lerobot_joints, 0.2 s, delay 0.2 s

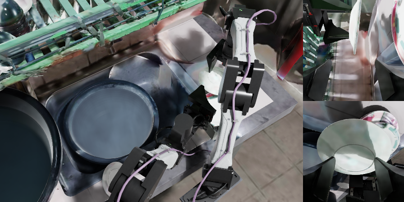R joints -47 121 115 -83 0 28, 276 -494 133, 2 -2 -100, -96 -26 -2, 69. L joints -69 140 85 54 5 90, 251 -380 118, 27 -96 -1, -1 0 -100, 80. Camera -121 109 1017, 43 -32 -85, -59 -80 0
{"right_j1.pos": -46.6, "right_j2.pos": 120.8, "right_j3.pos": 115.3, "right_j4.pos": -82.6, "right_j5.pos": -0.1, "right_j6.pos": 28.4, "right_grip.pos": 79, "left_j1.pos": -69.5, "left_j2.pos": 139.7, "left_j3.pos": 85.1, "left_j4.pos": 54.2, "left_j5.pos": 5.1, "left_j6.pos": 89.7, "left_grip.pos": 92}

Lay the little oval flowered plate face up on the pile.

{"right_j1.pos": -46.3, "right_j2.pos": 120.4, "right_j3.pos": 115.8, "right_j4.pos": -84.7, "right_j5.pos": -0.8, "right_j6.pos": 29.0, "right_grip.pos": 66, "left_j1.pos": -69.6, "left_j2.pos": 139.8, "left_j3.pos": 85.2, "left_j4.pos": 54.3, "left_j5.pos": 5.0, "left_j6.pos": 89.8, "left_grip.pos": 92}
